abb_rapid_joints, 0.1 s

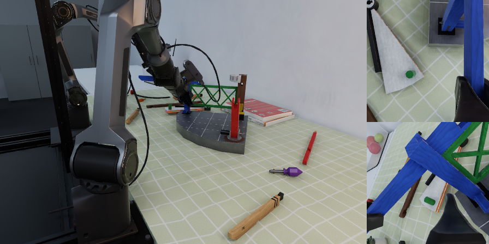R joints 49 108 -63 -2 -19 47, 352 108 129, 58 69 -43, 29 -67 -68, 39. L joints 2 80 -59 -26 56 55, 314 229 164, 35 -35 -87, -68 -73 2, 10. Camera -46 -676 337, 42 84 -34, 89 -45 0
T_ROB_R: MoveAbsJ [48.7,108.3,-62.9,-1.9,-19.3,47.2], vmax, fine, tool0;
T_ROB_R: g_MoveTo 38.9;
T_ROB_L: MoveAbsJ [1.8,80.3,-59.4,-26.4,56.1,55.0], vmax, fine, tool0;
T_ROB_L: g_MoveTo 10.0;

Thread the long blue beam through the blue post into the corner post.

T_ROB_R: g_MoveTo 40.0;
T_ROB_L: MoveAbsJ [-1.4,83.0,-62.2,-25.8,54.1,51.6], vmax, fine, tool0;
T_ROB_L: g_MoveTo 0.0;
